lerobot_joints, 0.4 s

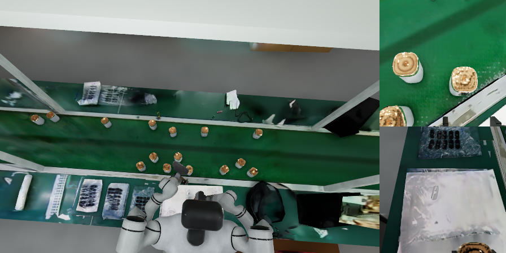R joints 3 118 -130 -113 -147 -85 135, 147 -21 98, -2 42 -91, 100 3 0, 49. L joints -9 -129 116 109 172 91 -185, 284 84 108, 30 -18 -94, -52 -86 0, 64. Camera 67 44 1385, 41 1 -91, 7 -100 2
{"right_j1.pos": 3.1, "right_j2.pos": 117.7, "right_j3.pos": -129.7, "right_j4.pos": -112.8, "right_j5.pos": -147.0, "right_j6.pos": -85.4, "right_j7.pos": 134.6, "right_grip.pos": 76, "left_j1.pos": -9.0, "left_j2.pos": -128.9, "left_j3.pos": 116.5, "left_j4.pos": 108.5, "left_j5.pos": 172.3, "left_j6.pos": 90.6, "left_j7.pos": -185.4, "left_grip.pos": 100}

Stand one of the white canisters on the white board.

{"right_j1.pos": 3.3, "right_j2.pos": 116.3, "right_j3.pos": -131.3, "right_j4.pos": -113.7, "right_j5.pos": -147.0, "right_j6.pos": -84.5, "right_j7.pos": 135.9, "right_grip.pos": 58, "left_j1.pos": -9.8, "left_j2.pos": -128.1, "left_j3.pos": 117.9, "left_j4.pos": 108.1, "left_j5.pos": 171.8, "left_j6.pos": 90.1, "left_j7.pos": -187.3, "left_grip.pos": 100}
